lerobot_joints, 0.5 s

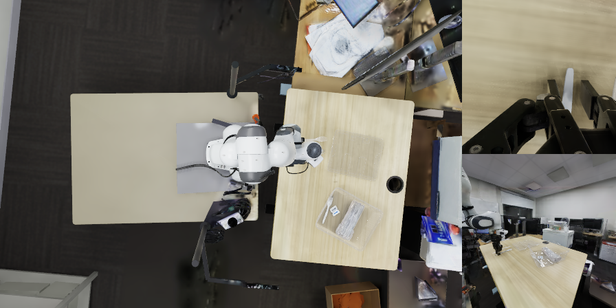R joints 11 -8 -10 -168 -3 161 4, 331 6 14, 0 0 -100, -1 100 0, 28. Camera -66 0 2023, 2 0 -100, 100 -2 2
{"j1.pos": 10.5, "j2.pos": -8.2, "j3.pos": -10.3, "j4.pos": -168.5, "j5.pos": -2.9, "j6.pos": 161.2, "j7.pos": 3.6, "grip.pos": 31}

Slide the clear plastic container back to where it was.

{"j1.pos": 10.5, "j2.pos": -8.9, "j3.pos": -10.4, "j4.pos": -168.9, "j5.pos": -3.0, "j6.pos": 161.3, "j7.pos": 3.7, "grip.pos": 31}
